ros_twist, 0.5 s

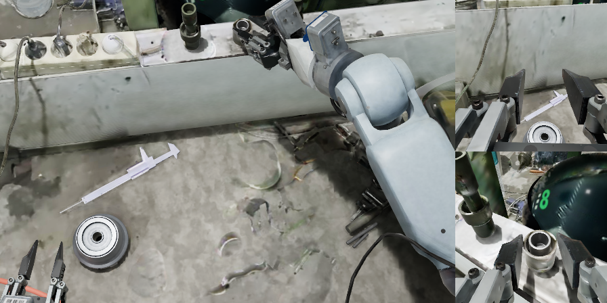R 661 -64 312, 75 44 -49, 50 -86 0, 35. L 349 299 289, 94 -26 -21, -27 -96 1, 36. Camera 111 70 1201, 35 -7 -93, -19 -98 0

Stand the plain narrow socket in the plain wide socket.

right_twist: {linear: {x: -0.049, y: -0.029, z: 0.042}, angular: {x: -0.01, y: 0.00, z: 0.00}}
right_gripper: {position: 0.035}
left_twist: {linear: {x: 0.000, y: 0.000, z: 0.000}, angular: {x: 0.00, y: 0.00, z: 0.00}}
left_gripper: {position: 0.037}
